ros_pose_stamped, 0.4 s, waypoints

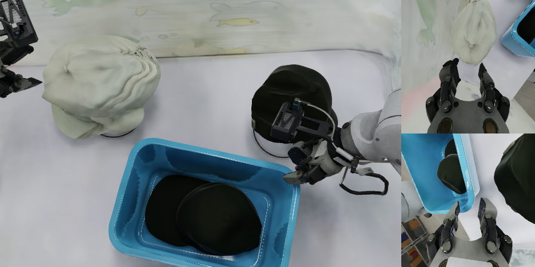R 378 -167 196, -8 55 -83, 80 -46 -38, 43. L 548 294 323, 30 -45 -84, -92 -38 -11, 43. Camera 201 15 1034, 29 -1 -96, -5 -100 0
right_pose: {position: {x: 0.3778, y: -0.1668, z: 0.1958}, orientation: {x: -0.850, y: -0.440, z: -0.095, w: 0.274}}
right_gripper: {position: 0.0434}
left_pose: {position: {x: 0.5480, y: 0.2945, z: 0.3231}, orientation: {x: 0.790, y: -0.544, z: 0.261, w: 0.107}}
left_gripper: {position: 0.0426}

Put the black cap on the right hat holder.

right_pose: {position: {x: 0.3617, y: -0.1175, z: 0.2097}, orientation: {x: -0.839, y: -0.489, z: -0.081, w: 0.226}}
right_gripper: {position: 0.0444}
left_pose: {position: {x: 0.5443, y: 0.3001, z: 0.3666}, orientation: {x: 0.826, y: -0.503, z: 0.244, w: 0.071}}
left_gripper: {position: 0.0440}
